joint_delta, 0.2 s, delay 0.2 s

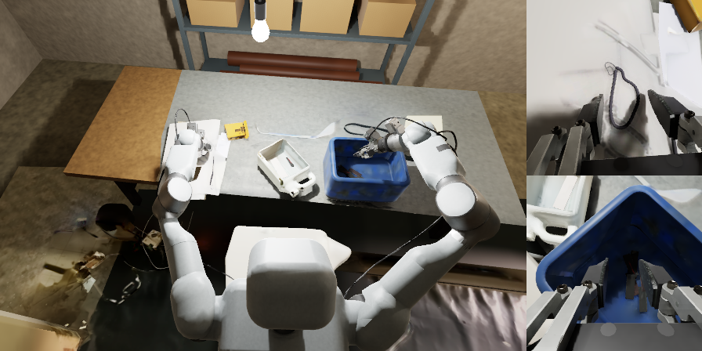R joints 71 51 -133 65 99 -21 -49, 662 -322 241, 39 38 -84, 70 -71 0, 35. L joints -27 -67 100 -24 -122 41 7, 818 369 42, 50 -1 -87, -1 -100 1, 47. Camera -115 38 1240, 55 2 -84, 3 -100 -1

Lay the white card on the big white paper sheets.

R500500500500500500500501 L500502501499501499500501
